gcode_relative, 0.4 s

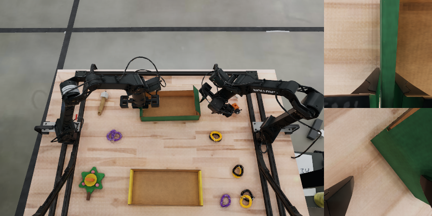R 146 -202 68, -6 45 -89, 59 74 34, 74. L 155 125 30, -1 -1 -100, 2 -100 1, 8. Camera -301 6 1047, 41 1 -91, 0 -100 -1

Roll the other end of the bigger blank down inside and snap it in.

T1 G91 G1 X7.4 Y24.4 Z1.5 A-4.5 B-4.9 C12.1 S69.7
T2 G91 G1 X0.0 Y0.0 Z0.0 A0.0 B0.0 C0.0 S0.0
